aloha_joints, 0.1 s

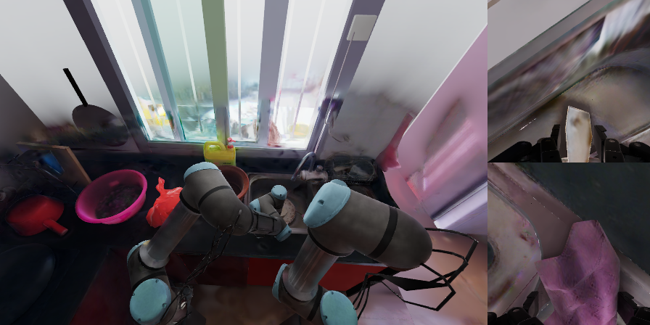R joints 61 -80 133 -143 -90 -68, 422 -384 148, 0 0 -100, -63 77 0, 87. L joints 34 -46 99 -139 -91 -21, 451 -143 32, -5 3 -100, 57 82 0, 41. Camera -99 0 1113, 70 3 -72, 5 -100 1
[0.591, -0.805, 1.719, -2.434, -1.596, -0.368, 0.47, 1.060, -1.398, 2.324, -2.501, -1.574, -1.195, 0.99]

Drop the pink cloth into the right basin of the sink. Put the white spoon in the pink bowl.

[0.591, -0.805, 1.719, -2.433, -1.596, -0.368, 0.43, 1.060, -1.398, 2.324, -2.501, -1.574, -1.196, 0.95]
